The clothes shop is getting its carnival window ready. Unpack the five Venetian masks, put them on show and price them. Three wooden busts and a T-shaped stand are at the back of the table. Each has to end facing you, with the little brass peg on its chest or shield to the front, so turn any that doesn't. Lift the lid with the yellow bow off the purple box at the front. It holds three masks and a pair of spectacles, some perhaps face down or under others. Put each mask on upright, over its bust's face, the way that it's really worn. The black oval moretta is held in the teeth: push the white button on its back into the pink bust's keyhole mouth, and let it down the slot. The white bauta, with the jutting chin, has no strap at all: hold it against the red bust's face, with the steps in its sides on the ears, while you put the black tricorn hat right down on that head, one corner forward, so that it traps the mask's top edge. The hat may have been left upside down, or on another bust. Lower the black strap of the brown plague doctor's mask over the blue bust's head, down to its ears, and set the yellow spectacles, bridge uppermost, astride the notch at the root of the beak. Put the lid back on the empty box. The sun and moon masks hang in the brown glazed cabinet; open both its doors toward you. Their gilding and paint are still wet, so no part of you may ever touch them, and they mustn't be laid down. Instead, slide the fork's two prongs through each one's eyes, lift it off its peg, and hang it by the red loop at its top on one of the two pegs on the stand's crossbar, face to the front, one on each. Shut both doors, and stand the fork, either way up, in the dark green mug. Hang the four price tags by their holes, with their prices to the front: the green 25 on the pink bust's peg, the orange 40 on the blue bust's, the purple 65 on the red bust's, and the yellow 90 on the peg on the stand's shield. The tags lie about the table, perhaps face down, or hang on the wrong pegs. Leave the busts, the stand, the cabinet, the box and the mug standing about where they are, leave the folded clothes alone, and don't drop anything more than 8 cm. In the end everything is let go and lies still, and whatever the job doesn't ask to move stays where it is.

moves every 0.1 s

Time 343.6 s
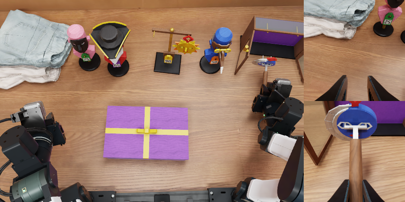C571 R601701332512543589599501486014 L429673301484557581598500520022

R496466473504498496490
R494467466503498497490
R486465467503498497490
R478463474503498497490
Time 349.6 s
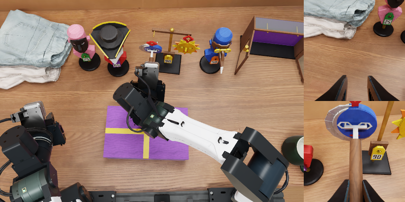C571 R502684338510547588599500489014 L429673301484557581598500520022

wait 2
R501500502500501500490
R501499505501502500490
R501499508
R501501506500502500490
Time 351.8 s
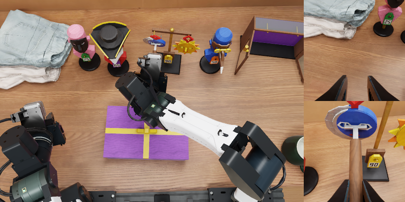C571 R504683343513548587599499486014 L429673301484557581598500520022

R495501507496497500490
R496501505496497500490
R496501504496497500490
R496500502496497500490
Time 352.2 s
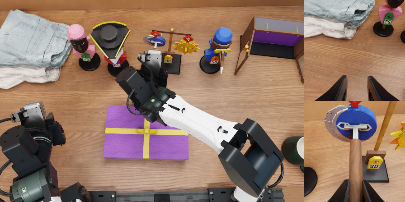C571 R505683346513551585599498486014 L429673301484557581598500520022

R495500500496497500490
R495501499496497500490
R495501499496497500490
R496501499495497500490
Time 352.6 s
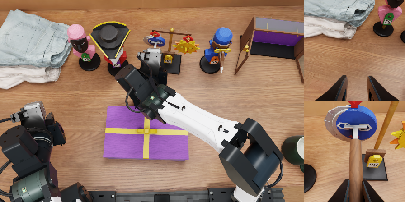C571 R505683345513554583599496487014 L429673301484557581598500520022

R496501499495498500490
R495500499496498501490
R495500499496498502490
R496501498496499502490
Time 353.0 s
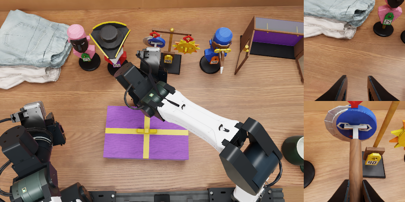C571 R505683345514557581599493488014 L429673301484557581598500520022

R496501498496499502490
R496501498496499502490
R496501499496499501490
R496501499496499502490
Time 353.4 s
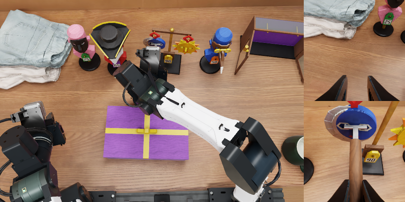C571 R505683345515560579599492488014 L429673301484557581598500520022

R496501499496499502490
R496501498496499502490
R496501498496499501490
R496502499497499502490
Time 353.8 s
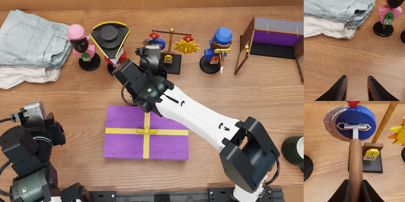C571 R505682344515562577599491488014 L429673301484557581598500520022

R496502499498499502490
R496503499498499502490
R496502499498499502490
R497502499
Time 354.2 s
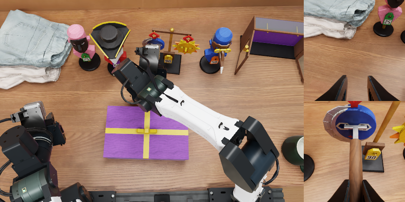C571 R504683344514563576599492488014 L429673301484557581598500520022

R498502499
R499502499
hold
hold
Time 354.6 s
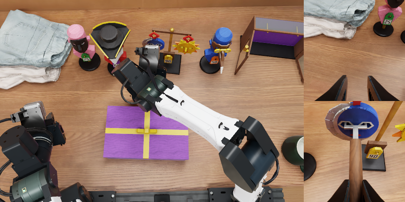C571 R504683344513564576599493489014 L429673301484557581598500520022

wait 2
R502500497
R504499495
R504499495
R501500493500499499490
R499500492
R498500491500498499490
R501500494
R501500495
R501499495
R501500495
R501499495
R501499495
R501500495
R501500495
R500498496
R500498496
